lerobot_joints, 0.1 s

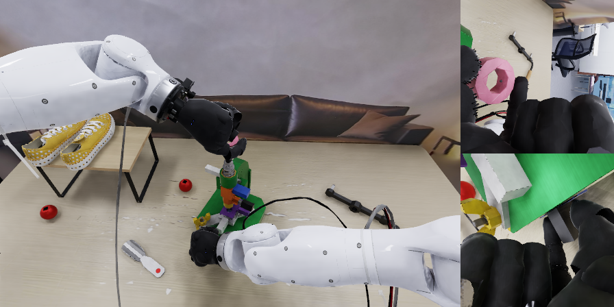R joints -33 -63 -15 -89 -86 -4 8, 400 40 15, 31 -14 -94, -46 -89 -1, 18, tips -39 -135 193, -19 -154 192, -42 -128 96, -29 -131 86, -8 -124 83. L joints -7 -55 12 -79 106 -15 64, 498 -11 345, 54 -32 -78, -49 -87 1, 43, tips -25 123 204, -15 174 190, -28 134 93, -16 135 89, 2 128 78. Camera 83 -17 686, 72 1 -69, 1 -100 -1
{"right_j1.pos": -33.1, "right_j2.pos": -62.8, "right_j3.pos": -14.9, "right_j4.pos": -88.9, "right_j5.pos": -85.5, "right_j6.pos": -3.6, "right_j7.pos": 7.5, "right_grip.pos": 20, "right_thumb_x.pos": -38.6, "right_thumb_y.pos": -134.6, "right_thumb_z.pos": 193.0, "right_index_x.pos": -19.2, "right_index_y.pos": -153.6, "right_index_z.pos": 191.8, "right_middle_x.pos": -42.2, "right_middle_y.pos": -128.0, "right_middle_z.pos": 96.2, "right_ring_x.pos": -28.7, "right_ring_y.pos": -131.2, "right_ring_z.pos": 86.3, "right_little_x.pos": -8.1, "right_little_y.pos": -123.9, "right_little_z.pos": 83.5, "left_j1.pos": -6.9, "left_j2.pos": -54.6, "left_j3.pos": 11.8, "left_j4.pos": -79.3, "left_j5.pos": 105.8, "left_j6.pos": -14.8, "left_j7.pos": 64.4, "left_grip.pos": 44, "left_thumb_x.pos": -24.7, "left_thumb_y.pos": 123.2, "left_thumb_z.pos": 203.6, "left_index_x.pos": -15.3, "left_index_y.pos": 174.1, "left_index_z.pos": 189.7, "left_middle_x.pos": -28.1, "left_middle_y.pos": 133.6, "left_middle_z.pos": 93.0, "left_ring_x.pos": -15.9, "left_ring_y.pos": 135.1, "left_ring_z.pos": 89.2, "left_little_x.pos": 2.2, "left_little_y.pos": 127.8, "left_little_z.pos": 77.7}

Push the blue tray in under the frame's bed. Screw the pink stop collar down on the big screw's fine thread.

{"right_j1.pos": -33.1, "right_j2.pos": -62.8, "right_j3.pos": -14.9, "right_j4.pos": -88.8, "right_j5.pos": -85.5, "right_j6.pos": -3.6, "right_j7.pos": 7.4, "right_grip.pos": 14, "right_thumb_x.pos": -37.1, "right_thumb_y.pos": -136.4, "right_thumb_z.pos": 192.3, "right_index_x.pos": -18.4, "right_index_y.pos": -152.2, "right_index_z.pos": 190.7, "right_middle_x.pos": -42.2, "right_middle_y.pos": -128.0, "right_middle_z.pos": 96.1, "right_ring_x.pos": -28.8, "right_ring_y.pos": -131.3, "right_ring_z.pos": 86.2, "right_little_x.pos": -8.1, "right_little_y.pos": -123.9, "right_little_z.pos": 83.5, "left_j1.pos": -6.9, "left_j2.pos": -54.6, "left_j3.pos": 11.8, "left_j4.pos": -79.3, "left_j5.pos": 105.8, "left_j6.pos": -14.8, "left_j7.pos": 64.4, "left_grip.pos": 0, "left_thumb_x.pos": -24.9, "left_thumb_y.pos": 123.1, "left_thumb_z.pos": 203.6, "left_index_x.pos": -15.4, "left_index_y.pos": 174.3, "left_index_z.pos": 189.8, "left_middle_x.pos": -28.4, "left_middle_y.pos": 133.9, "left_middle_z.pos": 92.9, "left_ring_x.pos": -16.0, "left_ring_y.pos": 135.2, "left_ring_z.pos": 89.2, "left_little_x.pos": 2.2, "left_little_y.pos": 127.8, "left_little_z.pos": 77.8}
